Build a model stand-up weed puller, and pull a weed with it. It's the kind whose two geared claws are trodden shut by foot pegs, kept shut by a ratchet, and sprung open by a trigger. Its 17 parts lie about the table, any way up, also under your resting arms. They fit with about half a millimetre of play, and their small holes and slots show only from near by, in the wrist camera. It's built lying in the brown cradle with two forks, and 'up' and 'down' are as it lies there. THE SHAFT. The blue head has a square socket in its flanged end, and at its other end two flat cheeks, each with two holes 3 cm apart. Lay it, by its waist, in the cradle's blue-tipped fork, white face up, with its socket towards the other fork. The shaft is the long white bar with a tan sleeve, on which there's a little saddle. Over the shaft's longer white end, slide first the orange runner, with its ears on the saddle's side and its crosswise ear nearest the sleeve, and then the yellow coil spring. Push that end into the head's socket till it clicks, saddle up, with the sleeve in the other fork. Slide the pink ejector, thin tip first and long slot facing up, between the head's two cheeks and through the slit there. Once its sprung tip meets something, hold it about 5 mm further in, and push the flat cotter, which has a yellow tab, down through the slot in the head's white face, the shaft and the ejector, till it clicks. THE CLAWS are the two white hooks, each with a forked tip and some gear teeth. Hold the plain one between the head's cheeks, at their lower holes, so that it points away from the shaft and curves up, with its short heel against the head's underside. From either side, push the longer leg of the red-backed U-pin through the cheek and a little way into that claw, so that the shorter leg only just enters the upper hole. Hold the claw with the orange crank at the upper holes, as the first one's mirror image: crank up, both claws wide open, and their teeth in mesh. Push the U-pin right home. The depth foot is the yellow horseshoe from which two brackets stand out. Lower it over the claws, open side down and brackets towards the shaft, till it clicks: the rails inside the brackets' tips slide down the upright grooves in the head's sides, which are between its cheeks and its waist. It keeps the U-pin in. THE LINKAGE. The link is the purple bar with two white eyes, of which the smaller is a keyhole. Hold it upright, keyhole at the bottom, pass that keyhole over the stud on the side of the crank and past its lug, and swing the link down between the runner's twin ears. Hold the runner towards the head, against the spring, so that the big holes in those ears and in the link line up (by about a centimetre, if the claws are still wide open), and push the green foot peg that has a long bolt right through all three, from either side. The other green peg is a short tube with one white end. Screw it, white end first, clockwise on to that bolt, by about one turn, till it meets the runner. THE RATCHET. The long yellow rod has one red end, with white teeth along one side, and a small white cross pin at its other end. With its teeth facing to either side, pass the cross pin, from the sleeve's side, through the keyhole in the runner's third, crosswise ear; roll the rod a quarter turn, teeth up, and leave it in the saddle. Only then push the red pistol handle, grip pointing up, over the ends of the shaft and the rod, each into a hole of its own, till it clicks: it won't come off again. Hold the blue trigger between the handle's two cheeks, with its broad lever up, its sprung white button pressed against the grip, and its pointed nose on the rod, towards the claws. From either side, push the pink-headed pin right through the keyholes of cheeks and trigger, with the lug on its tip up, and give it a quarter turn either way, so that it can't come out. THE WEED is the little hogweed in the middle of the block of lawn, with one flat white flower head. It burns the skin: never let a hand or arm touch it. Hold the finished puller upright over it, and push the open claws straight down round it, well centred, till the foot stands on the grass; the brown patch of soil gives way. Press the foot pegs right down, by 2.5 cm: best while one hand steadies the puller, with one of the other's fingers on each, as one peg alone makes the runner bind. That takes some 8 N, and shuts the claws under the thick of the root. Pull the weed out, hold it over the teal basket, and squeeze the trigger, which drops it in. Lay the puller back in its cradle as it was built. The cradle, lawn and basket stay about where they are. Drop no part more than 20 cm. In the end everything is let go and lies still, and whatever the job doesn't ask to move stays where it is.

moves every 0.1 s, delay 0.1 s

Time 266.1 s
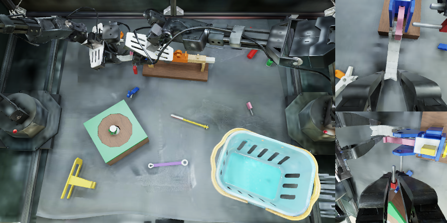C572 R470694356452588506587548495004 L456713368555583504497497600020

L507496494
L509495495
L510494496
L512492496
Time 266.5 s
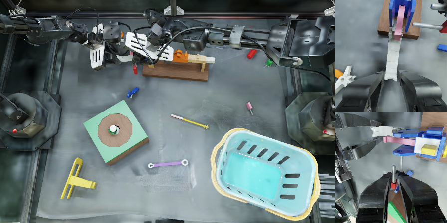C572 R470694356452588506587548495004 L456713368554584504495498600020

L500500500500500500490
hold
L500500499
hold
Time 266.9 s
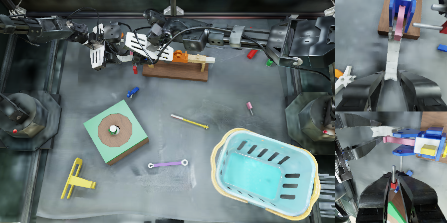C572 R470694356452588506587548495004 L456713368554584504495498600020

L500500498
L500500497
L497502498
L494503499
L494503498
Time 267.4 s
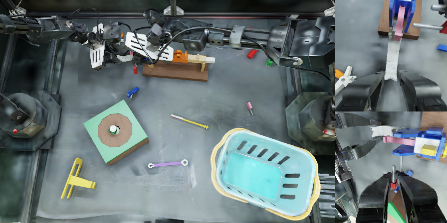C572 R470694356452588506587548495004 L456713368554584504496498600020

L493503497499502502490
L491503497499504503490
L493502498499504503490
L496501499500504502490
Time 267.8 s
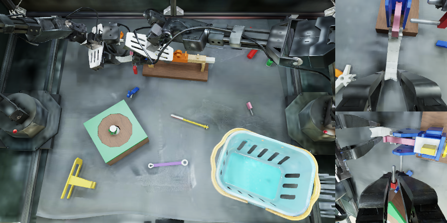C572 R470694356452588506587548495004 L454714367553585502499498600020

L501499500
L503499501
L502499500
hold
